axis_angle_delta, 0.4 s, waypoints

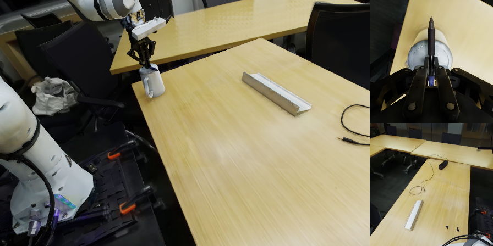R 390 393 137, 0 0 -100, 94 34 0, 10. Camera 255 -492 556, 19 72 -66, 90 -40 -18

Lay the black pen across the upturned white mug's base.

position: -0.1 0.0 0.1; rotation: 0.36 0.93 0.00 0.5; gripper: 4.0
